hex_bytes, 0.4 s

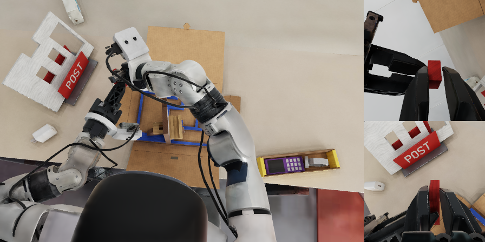R -146 533 275, -68 64 35, 67 36 64, 11. L -142 548 252, 34 18 92, -48 88 0, 15. Camera 684, 0 96 29, 100 0 0

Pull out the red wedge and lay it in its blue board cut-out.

8017FD7FD800800800FFF7F88078027E08007FEA05
